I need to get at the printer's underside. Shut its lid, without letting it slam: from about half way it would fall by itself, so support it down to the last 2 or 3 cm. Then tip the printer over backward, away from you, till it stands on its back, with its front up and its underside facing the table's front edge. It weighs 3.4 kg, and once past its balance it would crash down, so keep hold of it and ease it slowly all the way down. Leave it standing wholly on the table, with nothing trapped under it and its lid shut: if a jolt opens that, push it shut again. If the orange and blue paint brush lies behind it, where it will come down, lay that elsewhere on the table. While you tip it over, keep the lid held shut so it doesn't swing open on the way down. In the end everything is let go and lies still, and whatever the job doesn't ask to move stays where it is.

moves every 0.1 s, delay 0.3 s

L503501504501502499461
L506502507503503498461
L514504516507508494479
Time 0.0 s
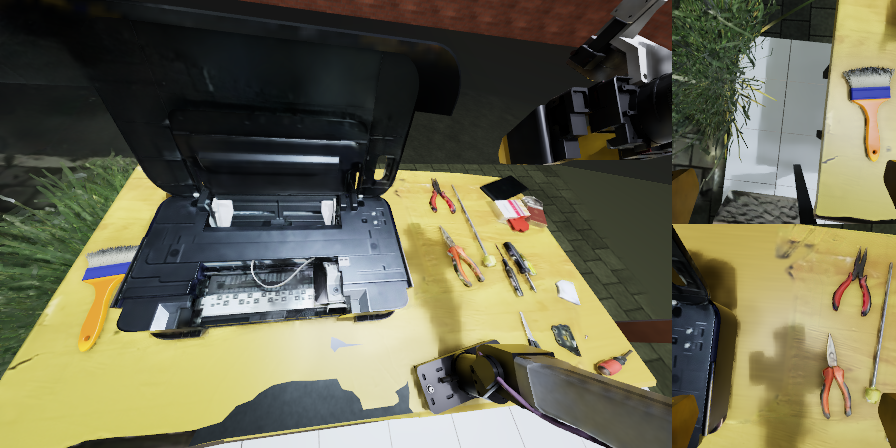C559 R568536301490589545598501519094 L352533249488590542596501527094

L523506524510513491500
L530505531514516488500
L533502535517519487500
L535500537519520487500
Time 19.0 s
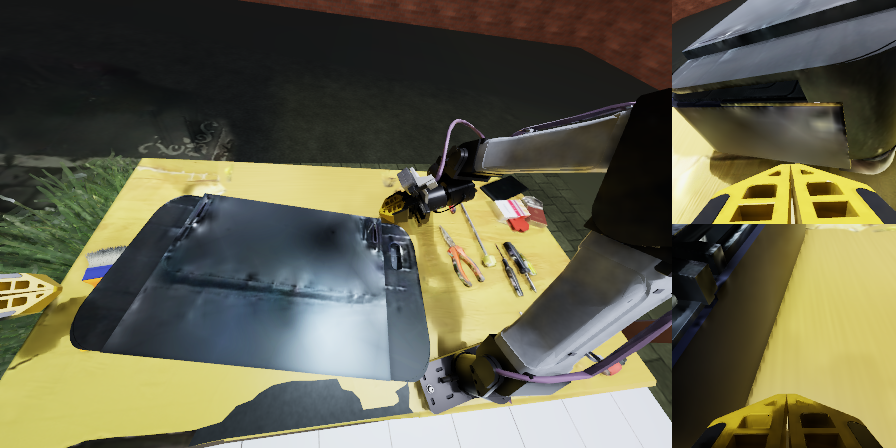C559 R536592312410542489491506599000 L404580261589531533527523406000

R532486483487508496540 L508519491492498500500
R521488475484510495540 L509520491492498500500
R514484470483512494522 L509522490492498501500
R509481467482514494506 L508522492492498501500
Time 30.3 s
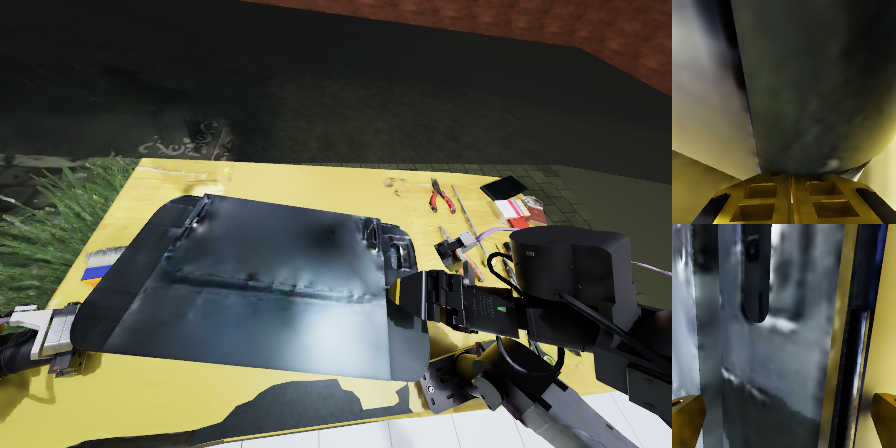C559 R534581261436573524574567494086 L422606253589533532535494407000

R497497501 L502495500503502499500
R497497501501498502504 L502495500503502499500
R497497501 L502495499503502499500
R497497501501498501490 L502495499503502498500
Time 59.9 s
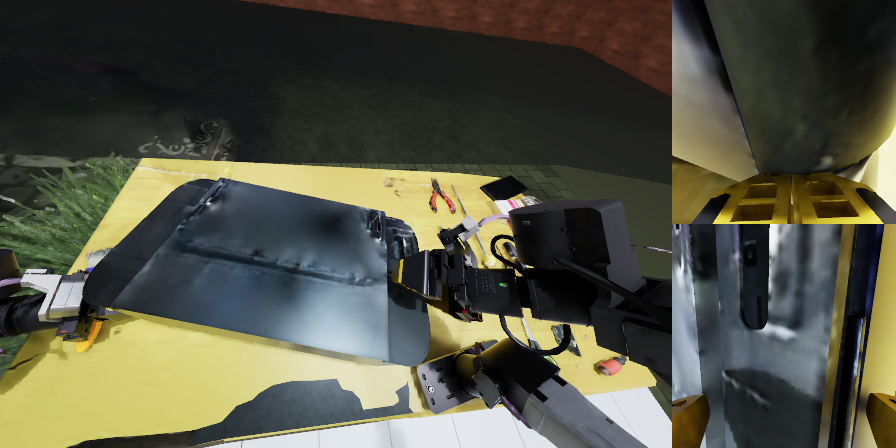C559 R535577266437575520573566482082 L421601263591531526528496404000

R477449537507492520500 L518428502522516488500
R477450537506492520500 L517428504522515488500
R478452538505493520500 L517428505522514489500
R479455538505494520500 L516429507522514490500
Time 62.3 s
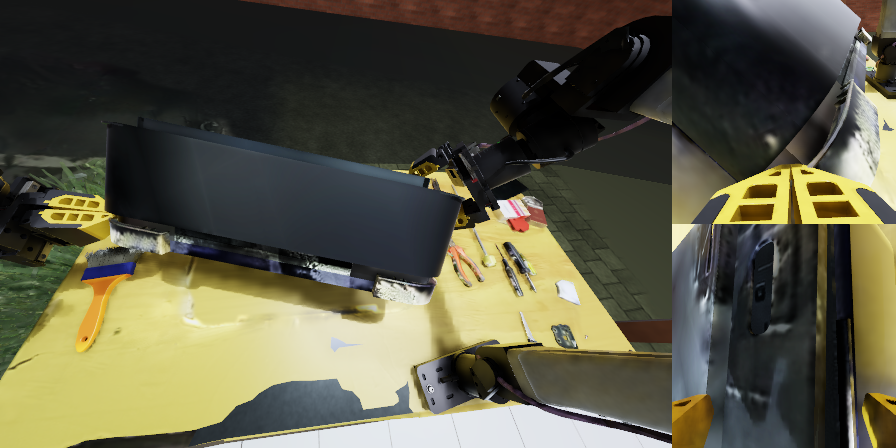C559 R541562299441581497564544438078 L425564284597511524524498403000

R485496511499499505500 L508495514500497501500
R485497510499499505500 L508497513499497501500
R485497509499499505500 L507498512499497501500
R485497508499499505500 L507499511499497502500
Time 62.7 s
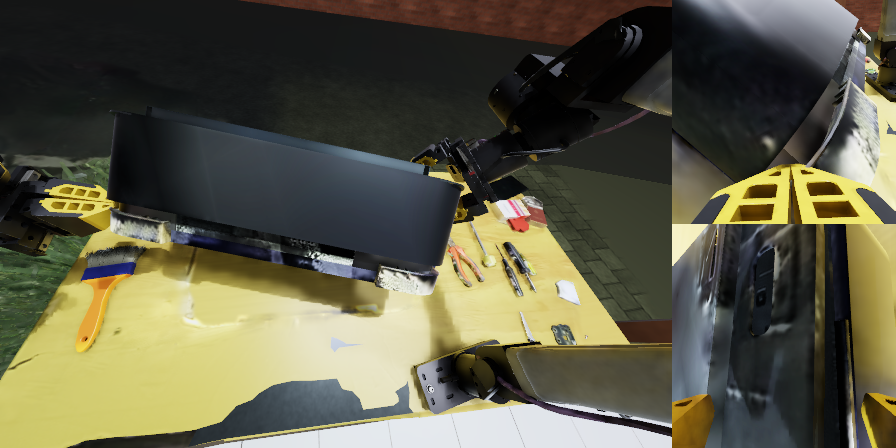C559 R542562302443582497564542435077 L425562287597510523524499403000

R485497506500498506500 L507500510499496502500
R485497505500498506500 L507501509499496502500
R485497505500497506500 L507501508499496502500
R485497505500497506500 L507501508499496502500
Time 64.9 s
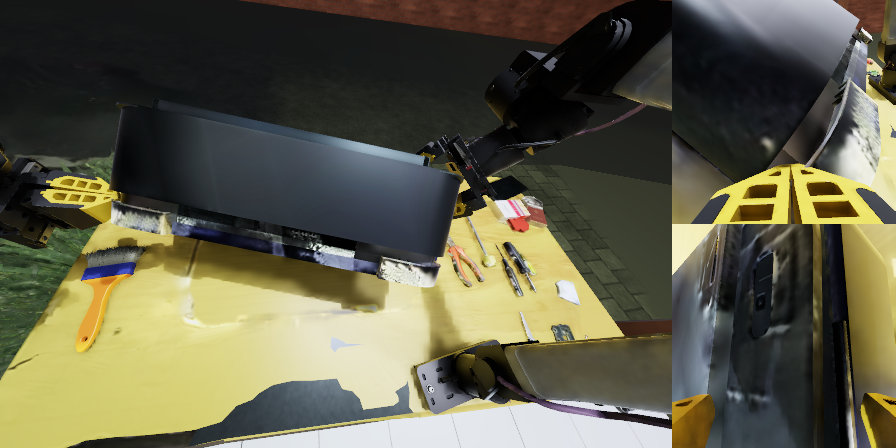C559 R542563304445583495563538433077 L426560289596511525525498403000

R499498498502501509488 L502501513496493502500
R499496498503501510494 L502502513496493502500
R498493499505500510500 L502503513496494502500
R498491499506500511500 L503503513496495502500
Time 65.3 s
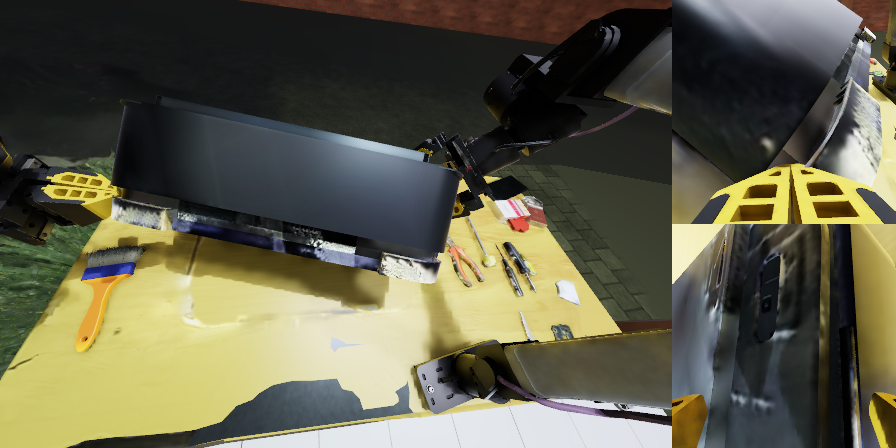C559 R542564306442581496561541432082 L426560290596512526526497404000

R497491499506500511500 L503503513496495502500
R497491499506500511500 L503504513496496502500
R497491499505500511500 L504505512496496502500
R498491499505500512500 L504506512496497502500
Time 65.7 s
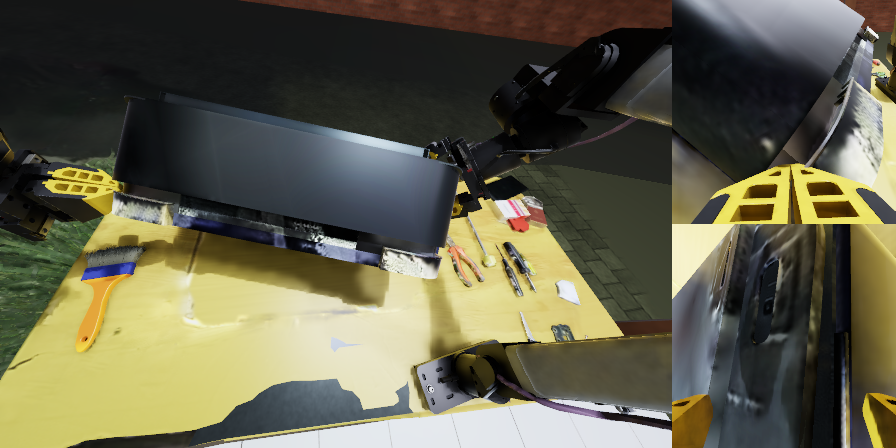C559 R543564307437577501556547432079 L426559292596512526527495404000

R497491498504500512500 L504507511496497501500
R497491497504500511500 L504507511496497501500
R497491496504500511500 L504507511496497501500
R497492495504500511500 L504508511496497502500
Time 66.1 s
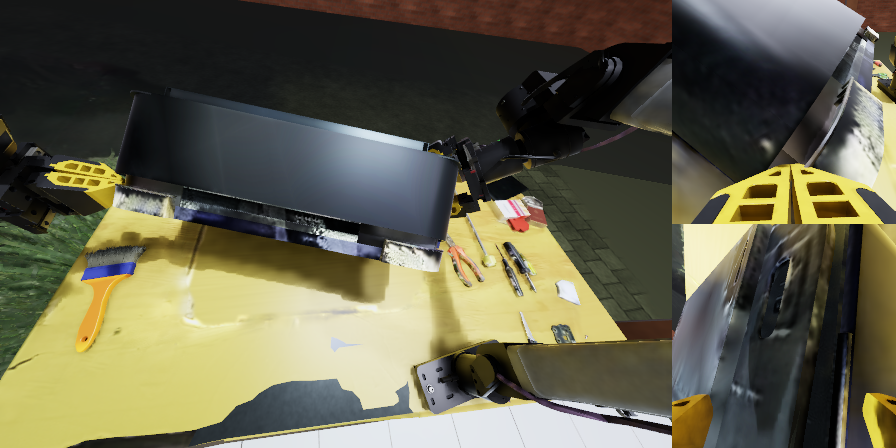C559 R544564308431573506551553433079 L427558294596513526527495404000

R497492495503501511500 L505508511495497502500
R497492494502501511500 L505509511495497502500
R497492494502501511500 L505509511495497502500
R497493493502501511505 L505509511495497501500
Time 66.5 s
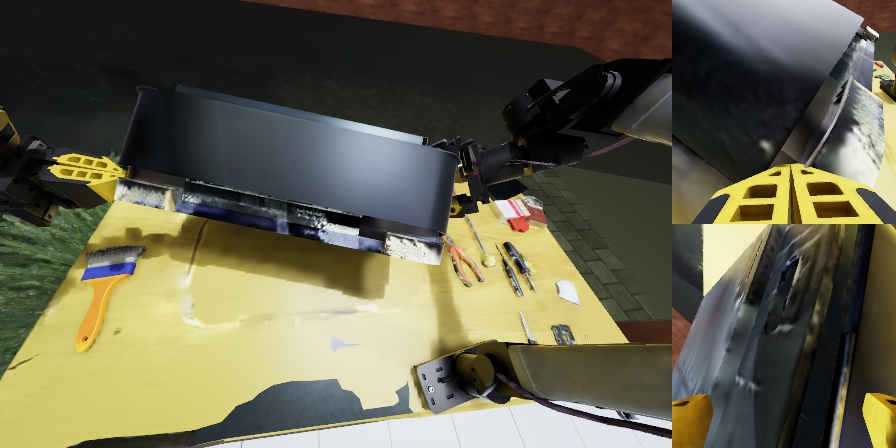C559 R544564309427567511545559434079 L427557296596512526527495404000

R497493493502501511505 L504510510495497501500
R497492493501501511500 L504510510495498502500
R498491493502501511500 L505510510495498502500
R498492493502502511500 L505511510495498502500
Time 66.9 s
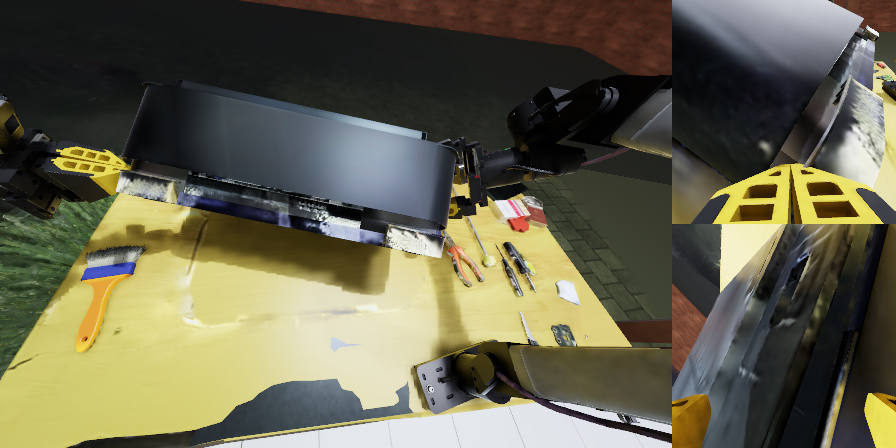C559 R545564310422561516538566435083 L427556298596512526527495404000

R498492491503501511500 L505511509495497502500
R497492491503501511500 L505511510496497502500
R497492491504500510500 L505511510496497502500
R496493491502499508500 L505511511496497502500
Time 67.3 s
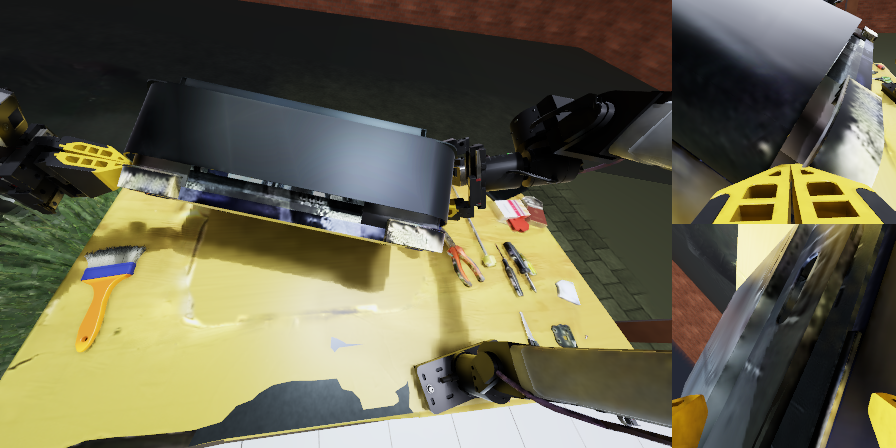C559 R546563311419555521531570436084 L428555300596513525526494404000

R495493491500498507500 L505512511496496502500
R495494490500497506500 L505512510496496502500
R494494489500497506500 L505512510496495502500
R494494489500497506500 L505512510497495502500
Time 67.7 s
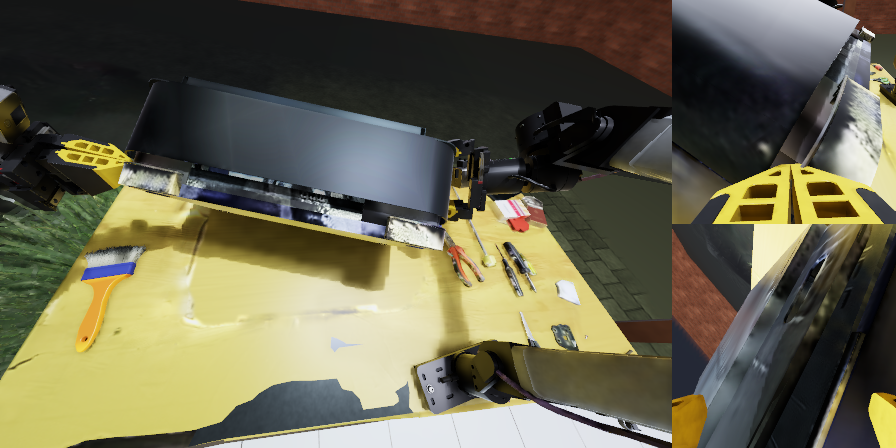C559 R547563312417551524526572436085 L428555300596513524525493403000

R494494489500497506500 L505512509497495502500
R494494488500497505500 L504512509497495502500
R494494489500497505500 L505512509497495502500
R494494489500497504500 L504512509497495502500
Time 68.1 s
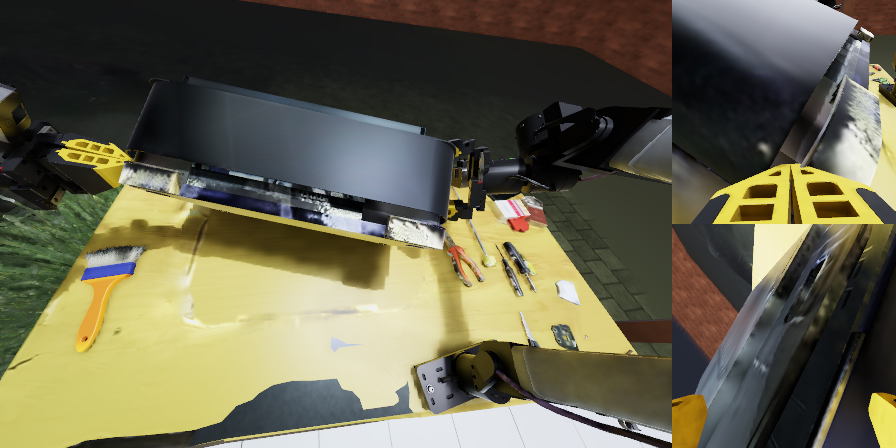C559 R547563312417550525525573436085 L428555301596512524525493403000

R494494490500497504500 L504512510497495502500
R494494490499497504500 L505512510497495502500
R494494490499497504500 L505512510497495502500
R494494490499497504500 L505512510497495502500
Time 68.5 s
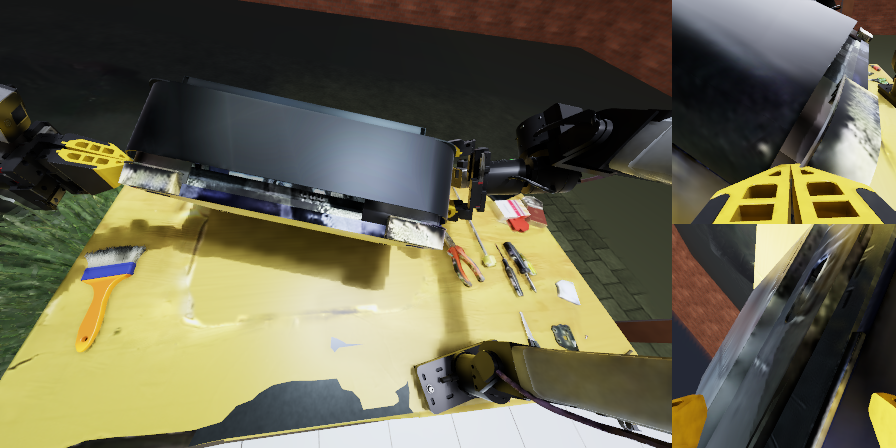C559 R547563312417550525525573437085 L428555300596512524524493403000

R494494490499497504500 L505512510497495502500
R494494490499497504500 L505512510497495503500
R494494490499497504500 L504512510497495503500
R494494490499497504500 L504512510496494502500
R495494490499497504500 L505512510496494502500
R494494490499497504500 L505512510497494502500
R495494492498497504500 L504509512498494502500
R495495494498497504500 L504506514498495502500
R495496496495497505500 L504504517499495502500
R495497498493497505500 L504500521500494502500
R495498500490497505500 L504497524502494502500
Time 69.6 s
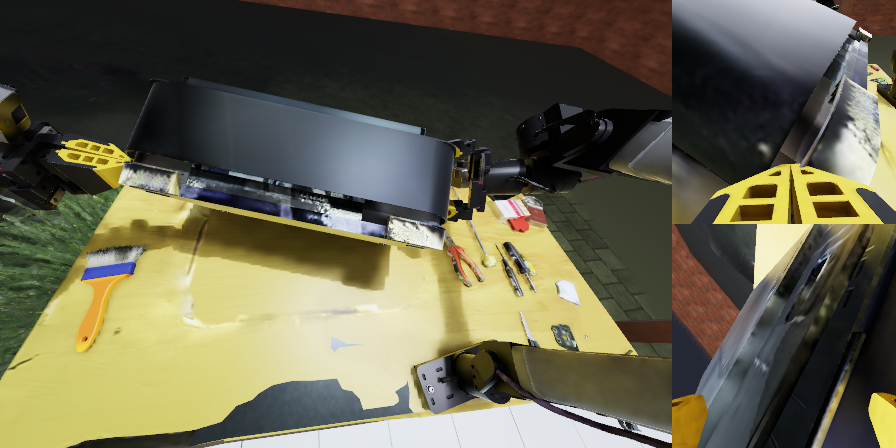C559 R547563312417550525525573437085 L428555300597512523524493403000

R495499500489497505500 L504495525502494502500
R494499499488497506500 L502497521502493502500
R494500498487497506500 L499498517501493502500
R493500498486497506500 L494500513501493502500
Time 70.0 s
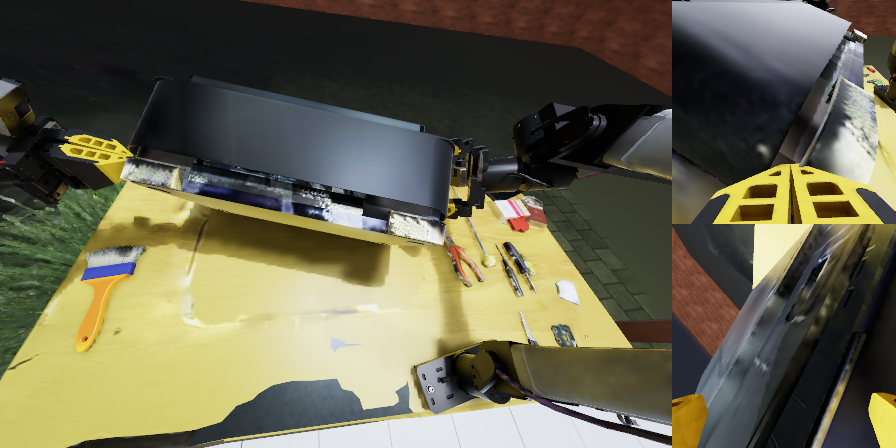C559 R547564314416550523524571434085 L428554303597512521522493403000

R493501498484498506500 L490501510501494502500
R493501499482498506500 L484503508500494502500
R493502498481499506500 L478505506499494502500
R492502498481499506500 L471506505498494501500
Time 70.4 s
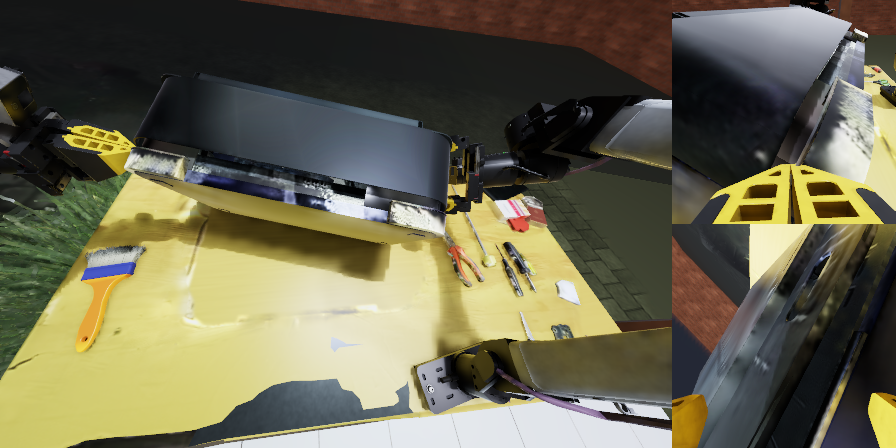C559 R547565316415550519525568431084 L428553305597511522523495403000

R492502497481499506500 L467506504497494501500
R491501495480499506500 L462506504496493502500
R490501494479499506500 L461507503496493502500
R490501492479499505500 L464505502496494502500
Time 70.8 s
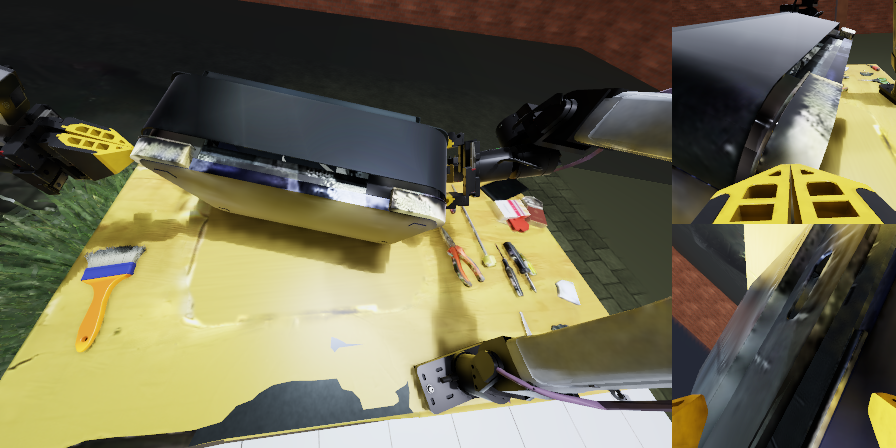C559 R548566320414550515525564427084 L427552305597511521521498402000

R489500491479499505500 L467503501496494502500
R489499489480499505500 L470501501497494502500
R488499488480499505500 L472499502497494502500
R488498487480499505500 L476498502498494502500
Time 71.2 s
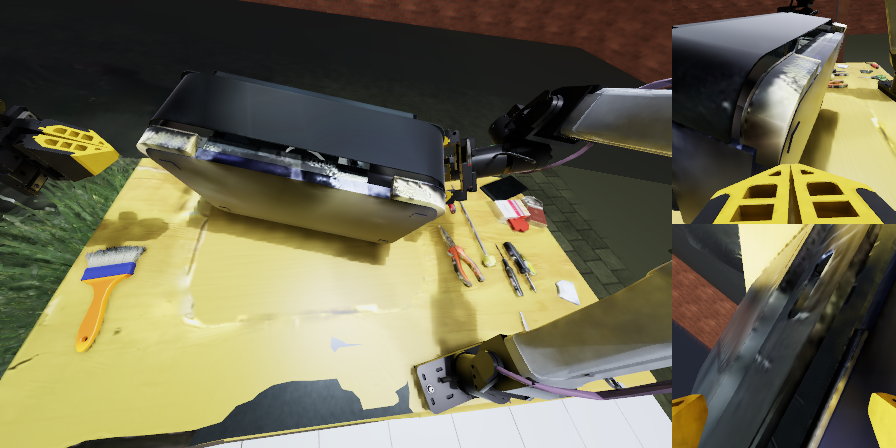C559 R548567323414549511524559423084 L419554304597511522522497403000

R488498486480499505500 L478497503498494502500
R488497486480499505500 L481499503498493501500
R487497485480499505500 L483499503497493501500
R487497485480498505500 L484499503497493502500
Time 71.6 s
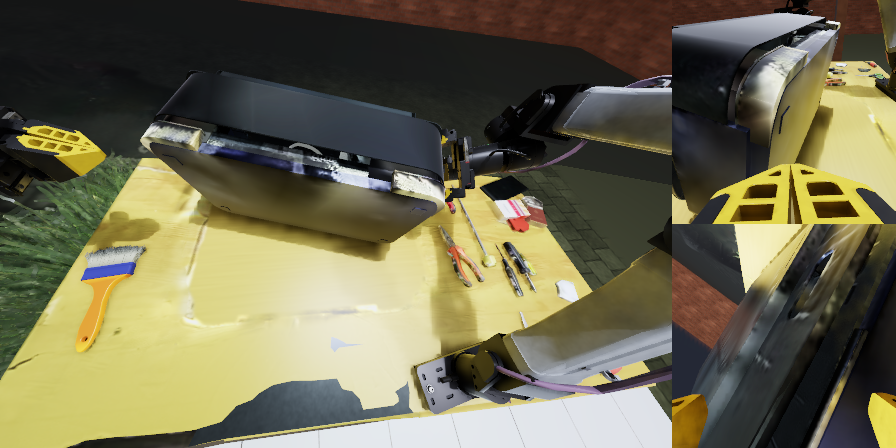C559 R549568325414549509524556421084 L415554304597511521522496402000

R487497485480498505500 L484501503496493502500
R487497485479498505500 L484501503496493502500
R486496484480498505500 L484500504497493502500
R486496484480498505500 L486500504497494502500
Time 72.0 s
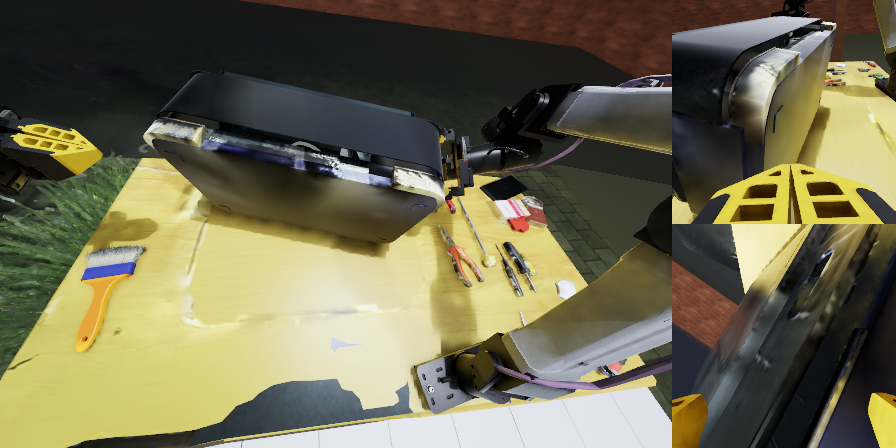C559 R549569326413549508523554419084 L415554304597511521521497402000

R486495484480498505500 L492502503498495502500
R486495484480498505500 L497504503498497501500
R486495484480498505500 L500504502
R486495484481498505500 L500503501
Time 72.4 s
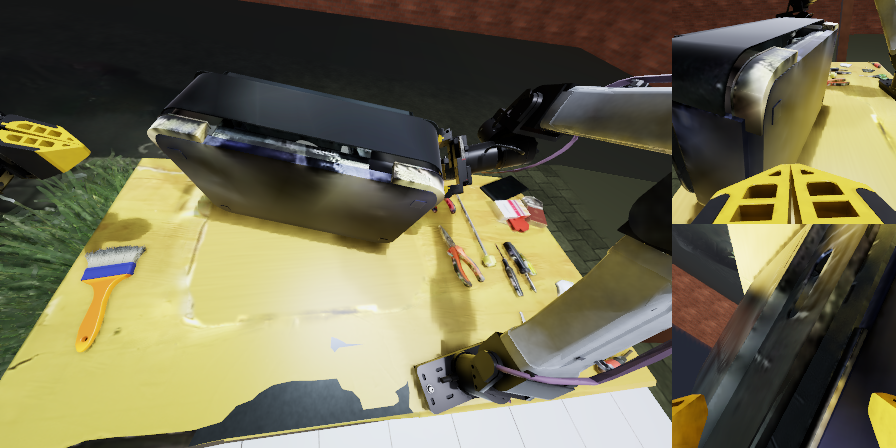C559 R549570327413549506523551417084 L411553304596512524525495403000

R486494485481499505500 L501502500
R487494485483499504500 L501502500
R487494486484499504500
R488494488486499504500
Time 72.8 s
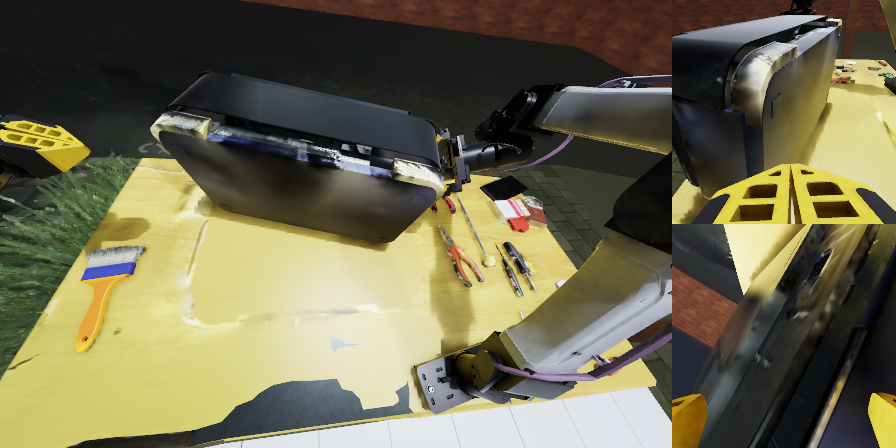C559 R549571329413548504523548415084 L411553305596513526527495404000

R489494489487500504500
R490494491488500504500
R491494493490500504500
R493495496491501504500
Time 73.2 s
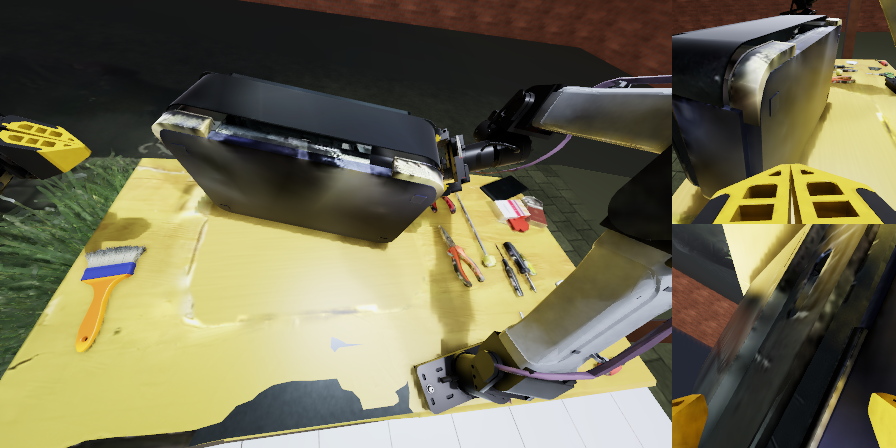C559 R549571329413548504523547415084 L411554305596513526527495404000

R494495498492501503500
R495495500494501503500
R496495501495501503500
R497495503497501503500
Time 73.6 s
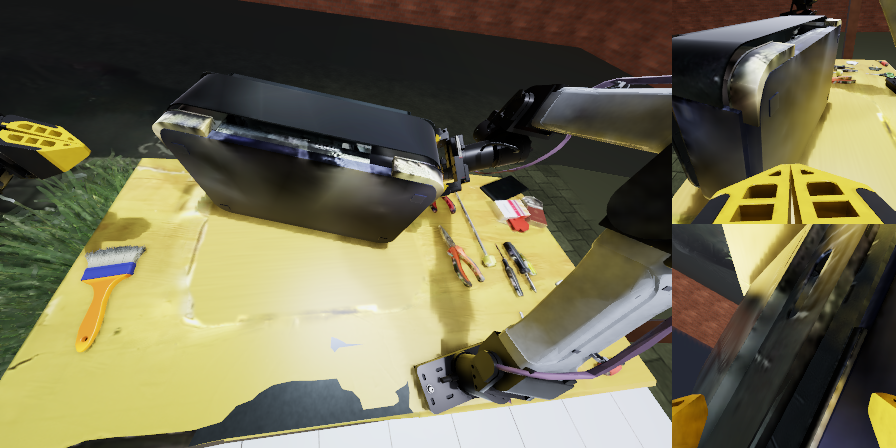C559 R550571329413548504522547414084 L411553305596513526527495404000

R498495504498501503500
R500495505499501502500
R501495506501501502500
R501495505
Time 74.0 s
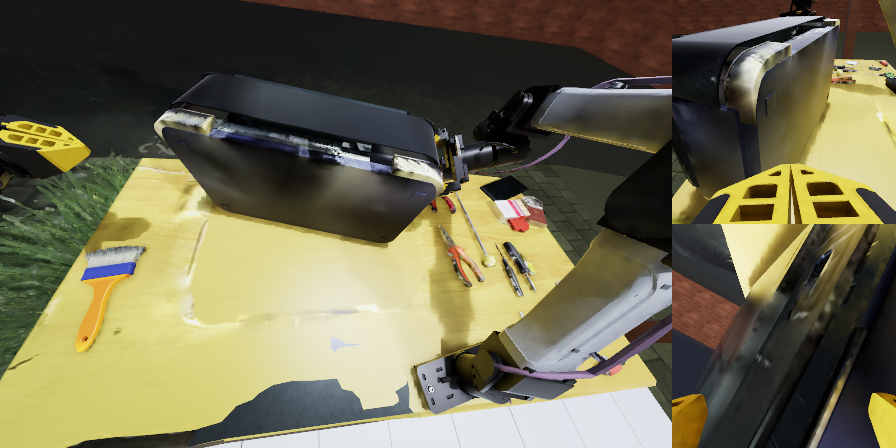C559 R550572330413549504521545413085 L411553305596513526527495404000

R500494505
R500494503
R500493501
R500493501
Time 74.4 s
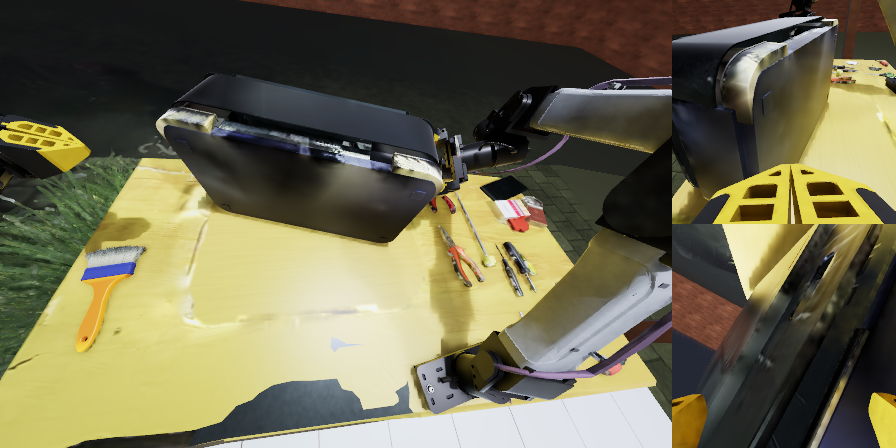C559 R550572331413549505520546414085 L411553305596513526527495404000

R500493501
R500493500
R499492499
R499492498
R499492498
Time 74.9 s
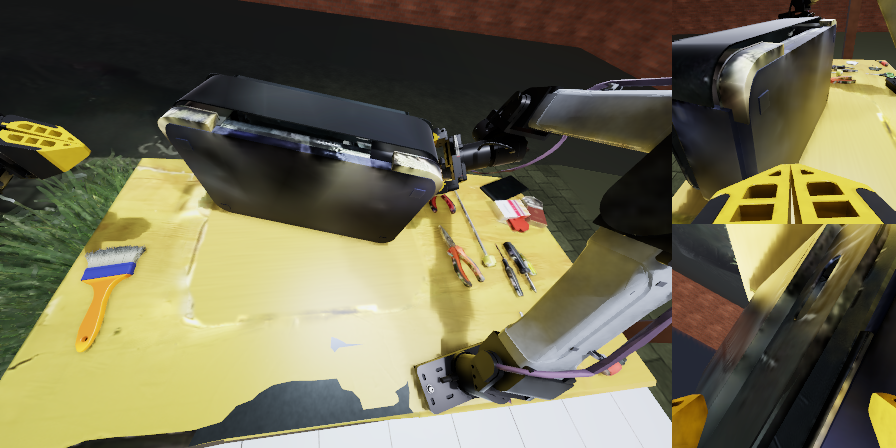C559 R550573332413548506520547414085 L411553305596513526527495404000

R499493498
R499494498
R499495498
R499496498
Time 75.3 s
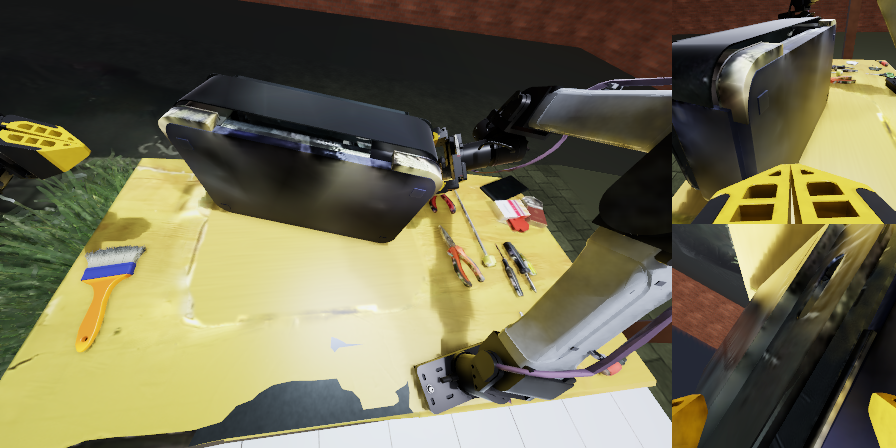C559 R550572332412548506520547414085 L411553305596513526527495404000

R499500498
R499500498
R499500498
R499500498
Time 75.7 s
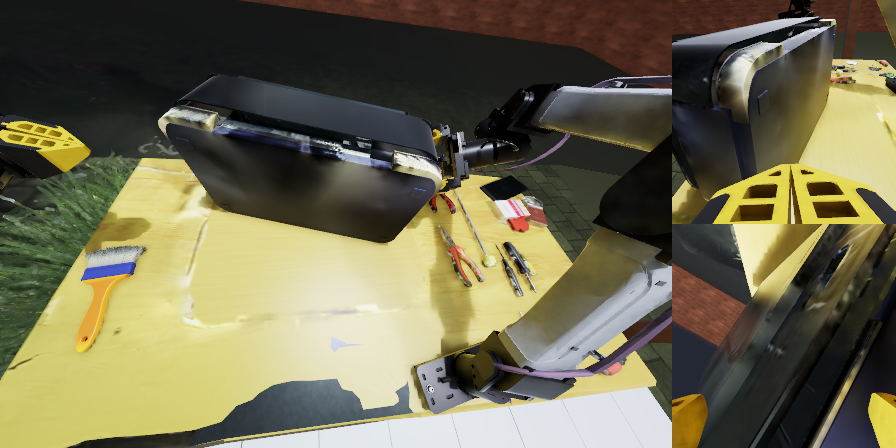C559 R550571332412547506519548414084 L411553305596513526527495404000

R499500498
R499500498
hold
R499500498
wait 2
R501500498
R502500498
R505499498498500499510
R508498498498500499510
R513499499499502499506
R518505502501504497500
R525507502501508496500
R529506501501512496500
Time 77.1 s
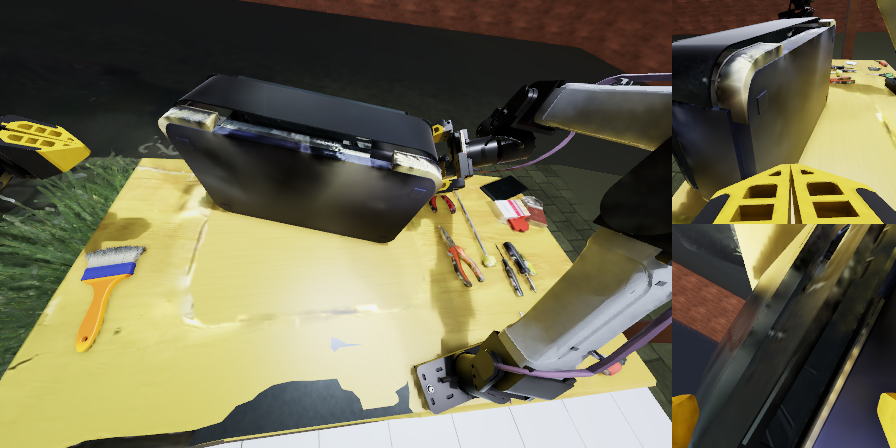C559 R550568331411545505518546413094 L411553305596513526527495404000

R535506499502515494500
R537505499503517493500
R536506499503517492500
R534509501503516492500
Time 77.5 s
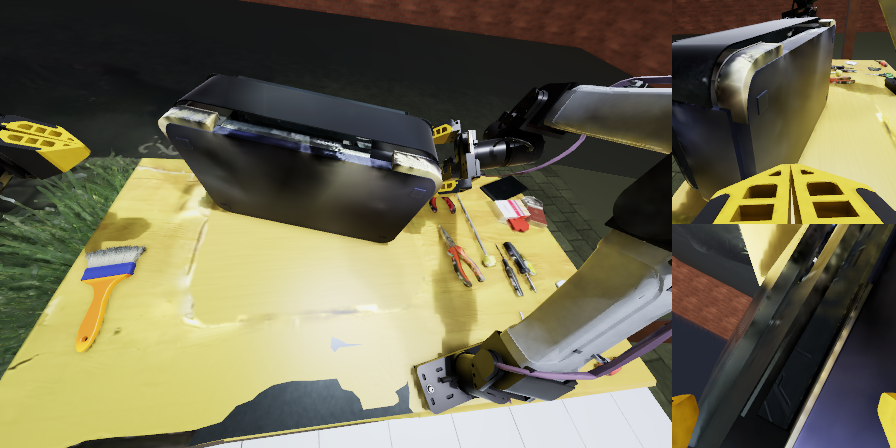C559 R553567329410542510511544411094 L411553305596513526527495404000

R530511505503514492500
R527513507503512492500
R525513507503511492500
R524513507503510492500
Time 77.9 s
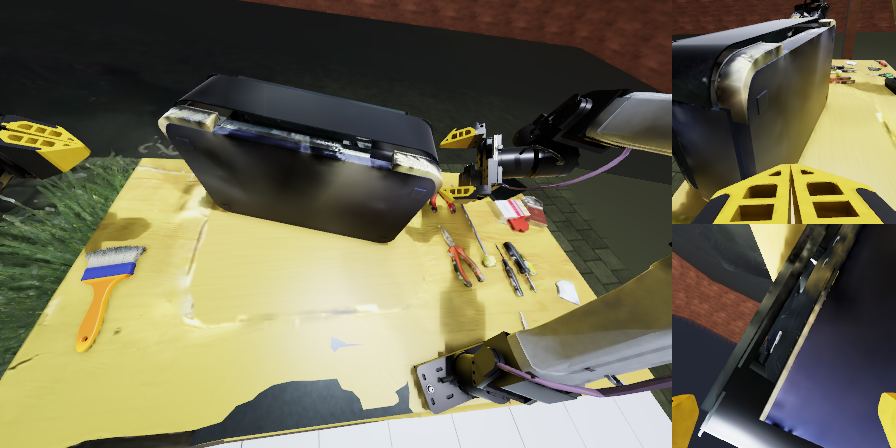C559 R561564325412542522498544410094 L411553305596513526527495404000

R524512507503510492500
R522512508503508492500
R522513508503508492500
R522512508502508492500
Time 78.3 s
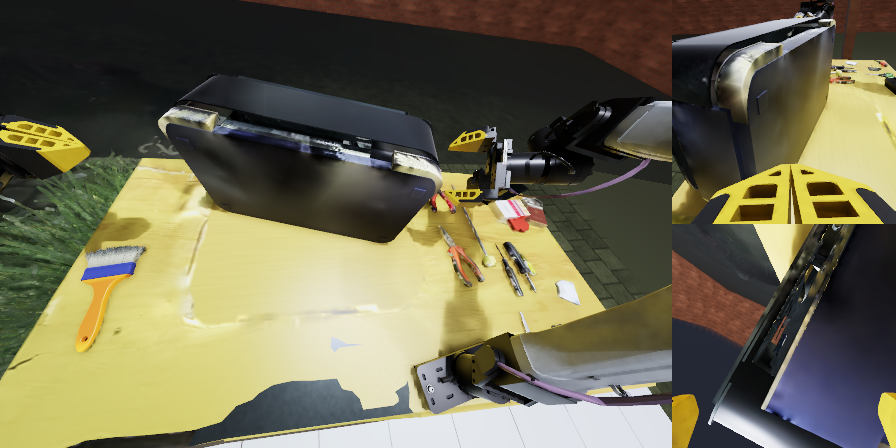C559 R564563324414542529491543410094 L411553305596513526527495404000

R520513507502507492500
R518513508503506492500
R516514508503505492500
R516514509502505492500
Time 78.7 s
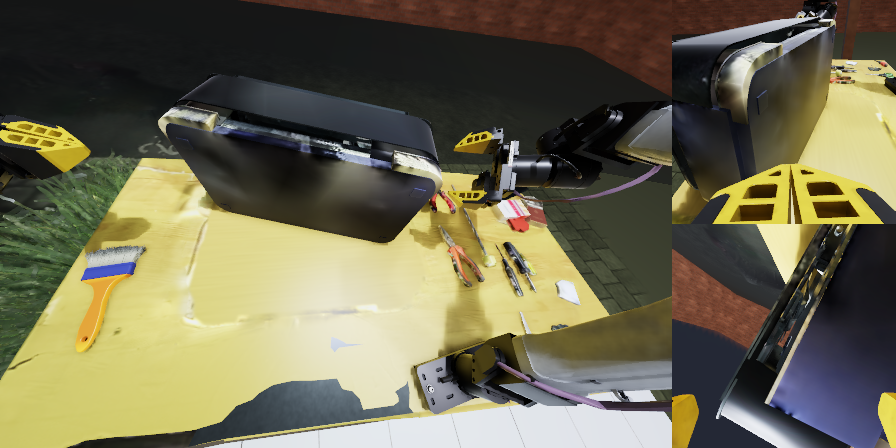C559 R566563323416542533487543411094 L411553305596513526527495404000

R516513509502504492500
R516513509503504492500
R514513508503504492500
R511511507502503493500
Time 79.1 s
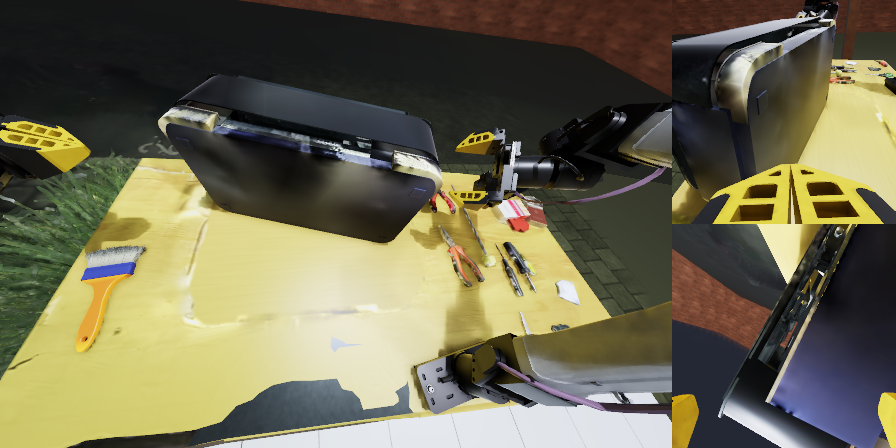C559 R567563323416542534486543411094 L411553305596513526527495404000

R507507507502501494500
R505503506503500495500
R503501504502500497500
R502499503
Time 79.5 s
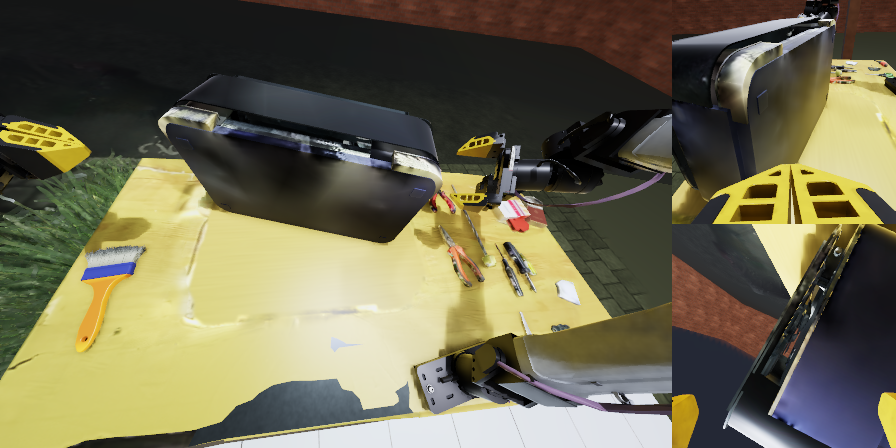C559 R569566324419545537485544411094 L411554305596513526527495404000

R501498502
R500498501
R500498501
hold
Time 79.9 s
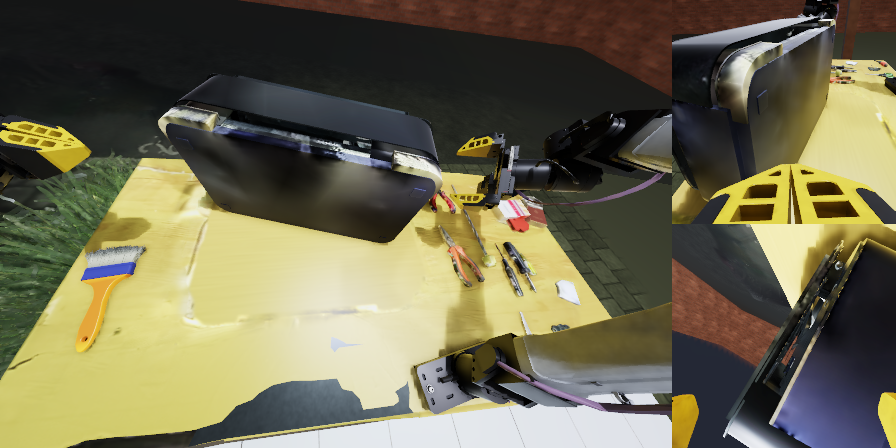C559 R570567325421548538486546412094 L411554305596513526527495404000

hold
hold
hold
hold
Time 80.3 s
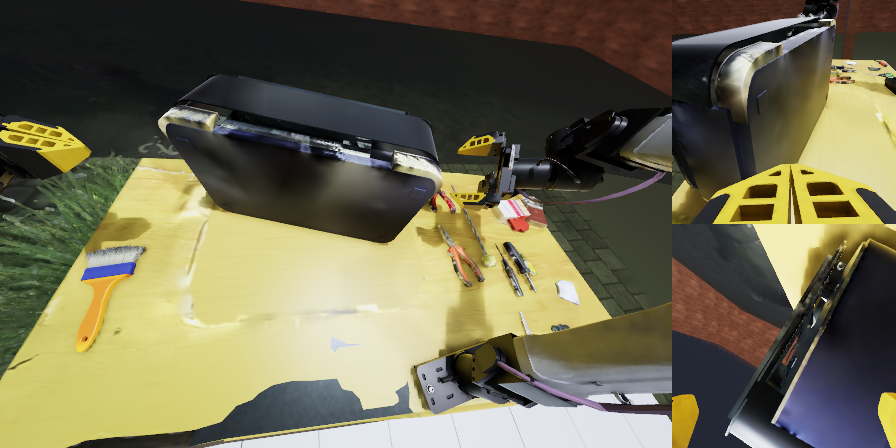C559 R570566325421548538486546412094 L411554305596513526527495404000

L498500500500500500540
L496500499500500500540
L492500499500500500540
L488499498501500500540
L485498499501500500540
L485497499502500500529
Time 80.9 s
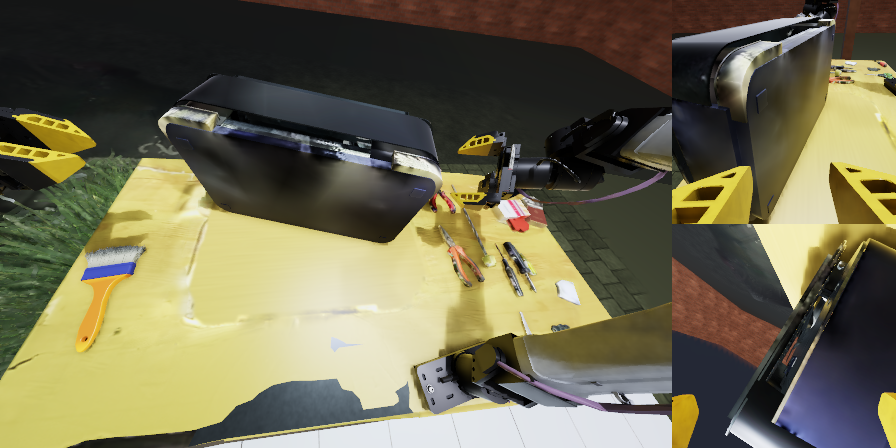C559 R570566325421548538486546412094 L411554304596513526527494404042

L489495500503500500513
L491493500503501500505
L491492500503501500500
L491491500503501500500
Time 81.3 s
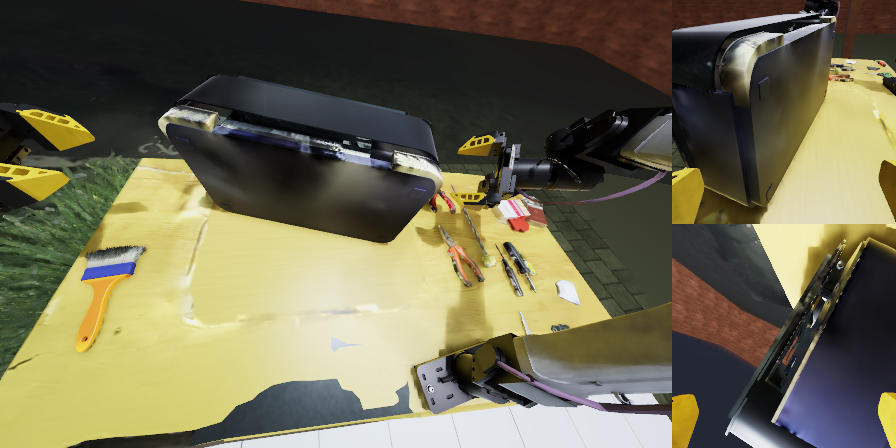C559 R570566325421548538486546412094 L407555304595513527528492404091

L491492500503500500500
L493493500503500500500
L495493500503501500500
L496493501503501500500
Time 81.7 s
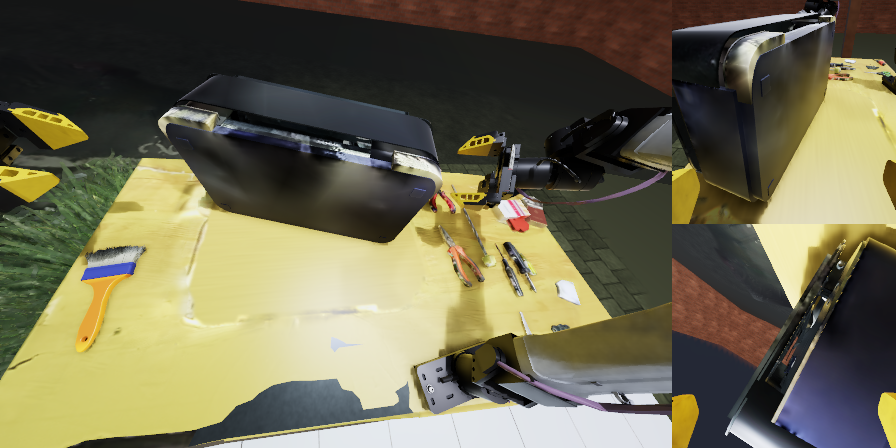C559 R570566325421548538486546412094 L405555304595513526528492404094

L497492501503501500500
L497492501503500500500
L497492501503500500500
L497492502503500500500
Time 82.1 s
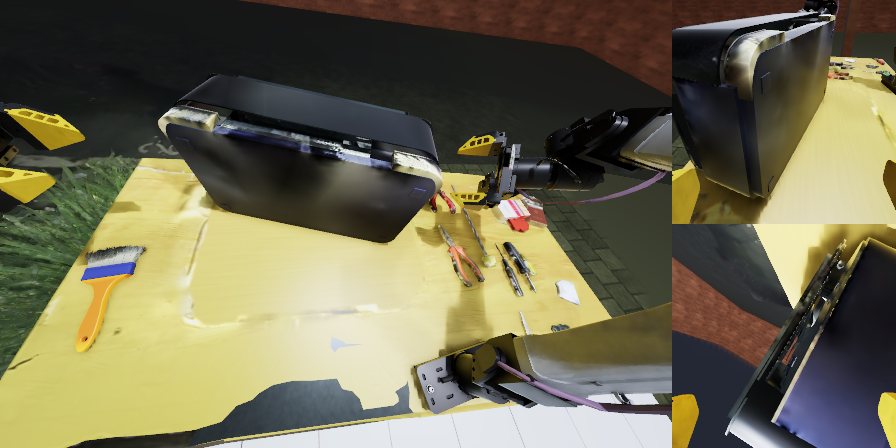C559 R570566325421548538486546412094 L404556303596514526528492404094

L498492501503500500500
L499493501
L500496500
L500497500
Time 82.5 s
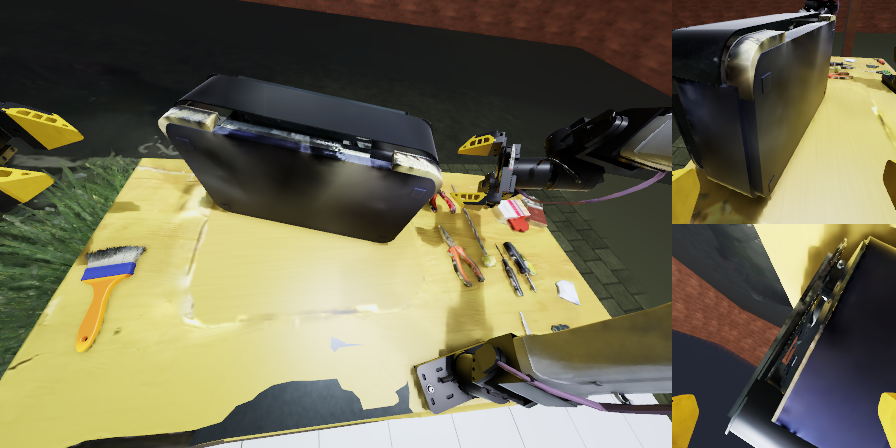C559 R570566325420548538486546412094 L403555304595513527528493404094

L500497500
L500498500
L500498500
L500498500
L500498500
L500498500
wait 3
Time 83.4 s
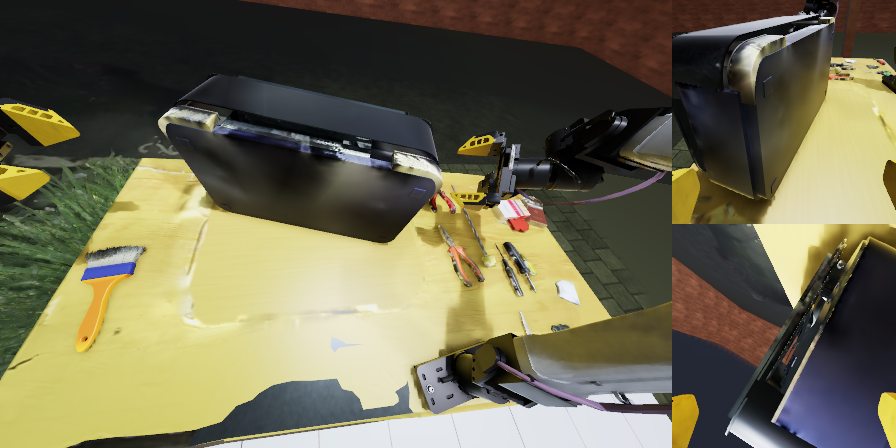C559 R570566325420548538486546412094 L403554304596513526527494404094

hold
hold
hold
hold
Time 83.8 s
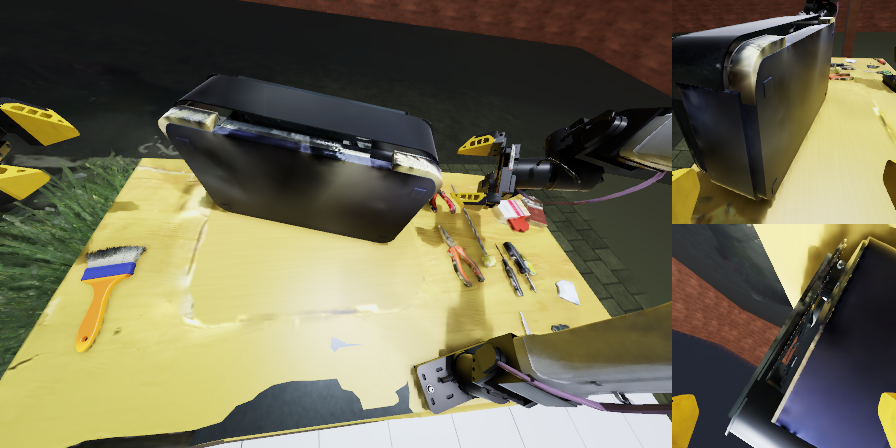C559 R570566325420548538486546412094 L403554304596513526527494404094

hold
hold
hold
hold
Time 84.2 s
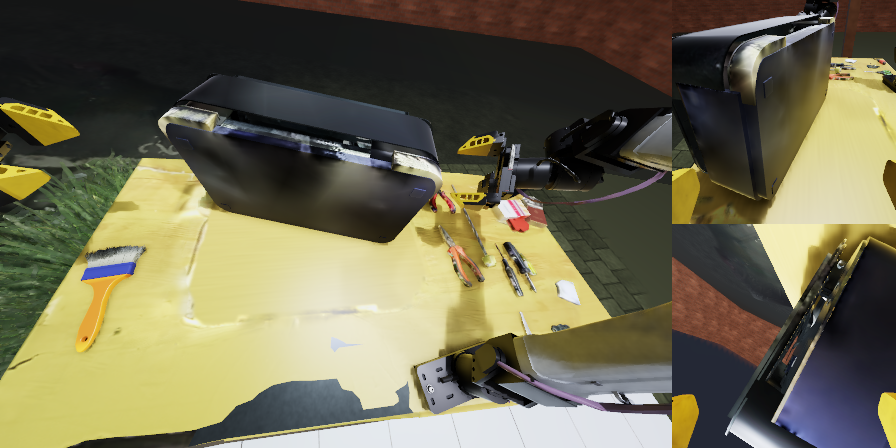C559 R570566325420548538486546412094 L403554304596513526527494404094

hold
hold
hold
hold
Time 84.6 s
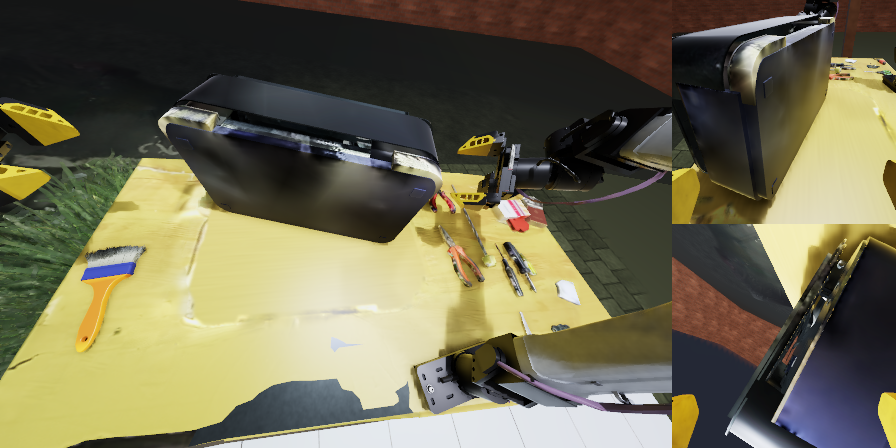C559 R570566325420548538486546412094 L403554304596513526527494404094

done
